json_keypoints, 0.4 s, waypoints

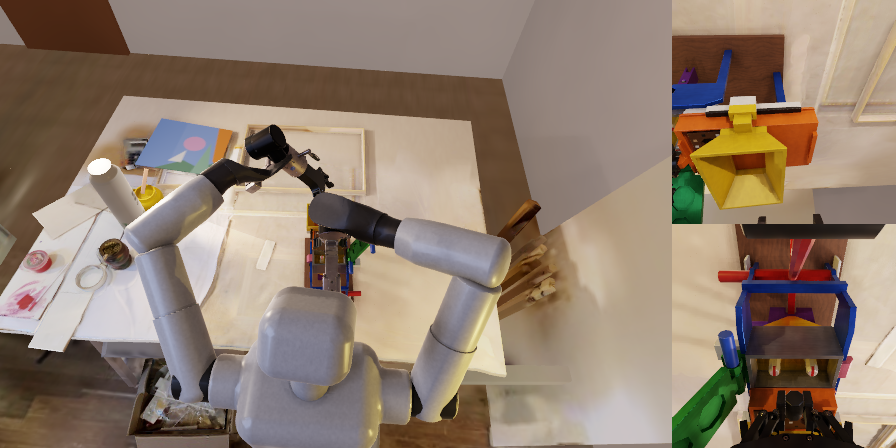R 384 -8 196, 27 3 -96, -9 100 0, 16. L 518 4 277, 14 -56 -82, 99 13 8, 46. Camera -195 -36 1152, 57 1 -82, 6 -100 3
{"right": {"points": [351.6, -11.4, 311.1, 386.0, -25.7, 195.6, 382.6, 10.0, 195.8]}, "left": {"points": [501.2, 70.9, 375.6, 550.6, 8.5, 279.9, 485.3, -0.3, 274.7]}}

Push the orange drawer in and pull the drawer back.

{"right": {"points": [338.9, -12.3, 311.0, 372.0, -20.7, 195.4, 369.7, 3.6, 195.5]}, "left": {"points": [500.9, 71.0, 375.5, 550.7, 8.6, 279.9, 484.9, -0.2, 274.6]}}
